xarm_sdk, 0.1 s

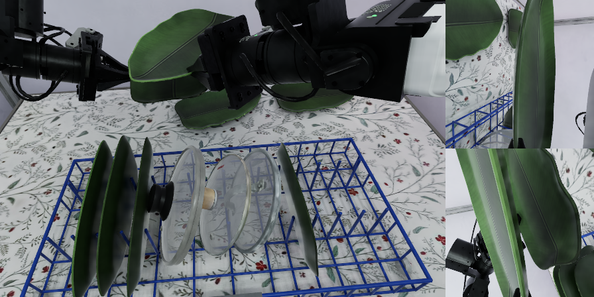R 403 17 272, 59 70 -40, -33 -24 -91, 3. L 500 143 210, 30 -86 -41, 5 -42 91, 2. Camera 37 -11 486, 69 -1 -73, -6 -100 -3
right.set_servo_cartesian([402.7, 16.8, 271.8, -113.7, 4.9, -42.6])
right.set_gripper_position(26)
left.set_servo_cartesian([500.5, 142.6, 210.4, 114.6, -4.8, 16.8])
left.set_gripper_position(19)

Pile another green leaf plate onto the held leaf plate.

right.set_servo_cartesian([403.3, 23.8, 251.6, -115.2, 5.7, -43.2])
right.set_gripper_position(0)
left.set_servo_cartesian([501.4, 144.2, 209.2, 114.7, -4.6, 17.0])
left.set_gripper_position(0)
